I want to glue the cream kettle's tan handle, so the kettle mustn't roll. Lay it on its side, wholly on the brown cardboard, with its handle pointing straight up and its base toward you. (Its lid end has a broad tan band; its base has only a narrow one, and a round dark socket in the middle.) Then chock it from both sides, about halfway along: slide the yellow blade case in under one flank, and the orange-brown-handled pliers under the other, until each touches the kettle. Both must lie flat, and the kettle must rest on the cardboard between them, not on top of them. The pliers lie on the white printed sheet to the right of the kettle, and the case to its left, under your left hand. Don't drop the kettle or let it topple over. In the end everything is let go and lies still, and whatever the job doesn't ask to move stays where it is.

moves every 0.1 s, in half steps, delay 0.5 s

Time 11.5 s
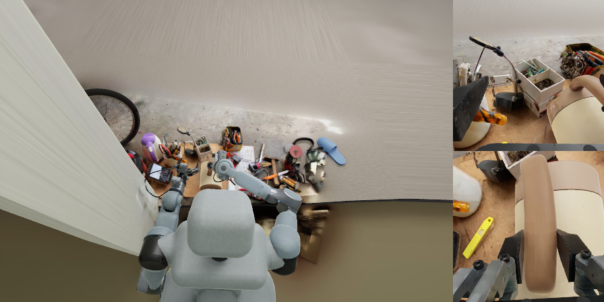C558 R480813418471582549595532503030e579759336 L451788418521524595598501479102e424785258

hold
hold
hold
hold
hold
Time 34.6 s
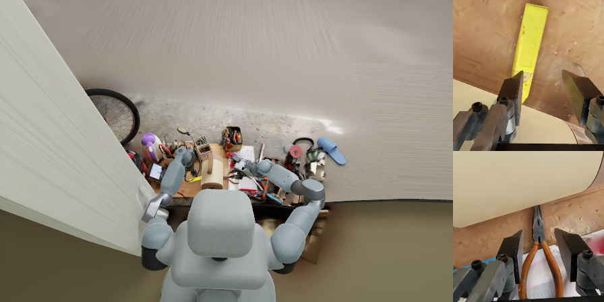C558 R511839415432571518526500597032e603736337 L454846418513599507452500588038e419773326

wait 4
L500498502502498498500e505506493
L503492508507500489500e518518482
L503490508510502481500e533530469
L488494505510498479500e541534462
L476500498509496483500e537530463
L477504494507496487500e526520472
L490504495503496494500e513510485
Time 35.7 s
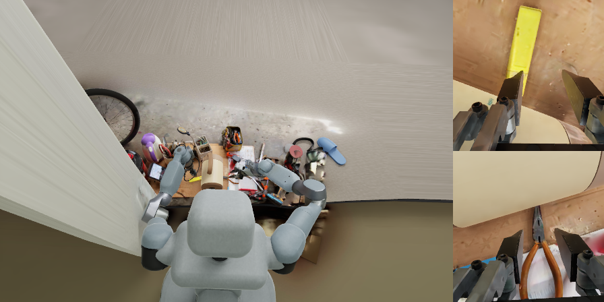C558 R511838415431571518526500597032e604735337 L453845419515598509452500588038e420773325

hold
hold
hold
hold
hold
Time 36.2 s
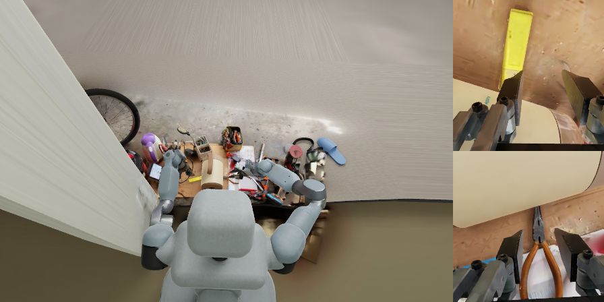C558 R511838415431571518526500597032e604735337 L450844420528595516452500587038e427779318

hold
hold
hold
hold
hold
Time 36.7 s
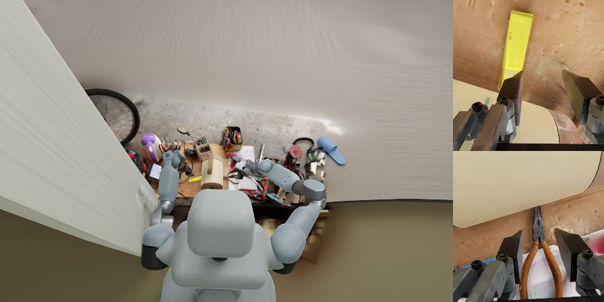C558 R511838415431571518526500597032e604735337 L450844420528595516451500587038e428780318

hold
hold
hold
hold
hold
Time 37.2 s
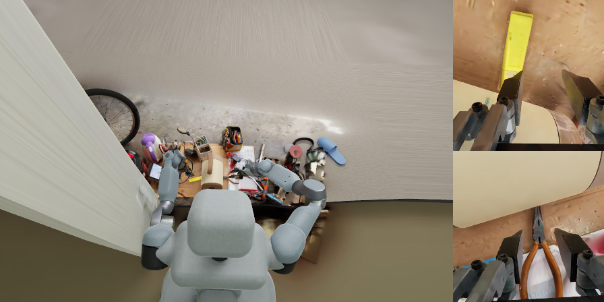C558 R511838415431571518526500597032e604735337 L450844420528595516451500587038e428780318

done
